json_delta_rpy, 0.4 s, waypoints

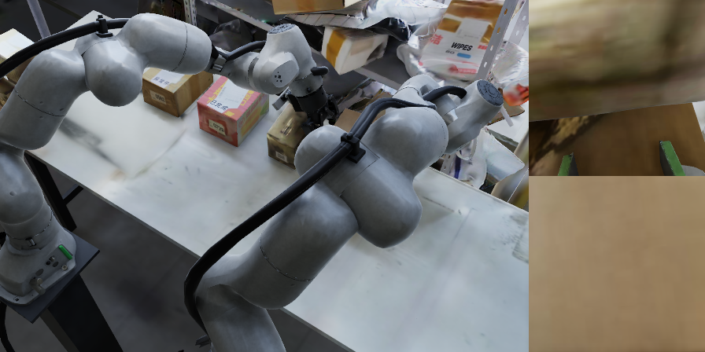R 651 -395 141, 0 32 -95, 100 1 1, 66. L 647 -168 121, 0 -49 -87, 100 1 0, 66. Camera -303 -552 1260, 51 32 -79, 54 -84 0

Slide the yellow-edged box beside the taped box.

{"right": {"position": {"x": 28.0, "y": 9.2, "z": -0.5}, "rotation": {"roll": 1.4, "pitch": 0.3, "yaw": -0.3}}, "left": {"position": {"x": 30.1, "y": -20.5, "z": 1.9}, "rotation": {"roll": -1.1, "pitch": -0.3, "yaw": -0.5}}}
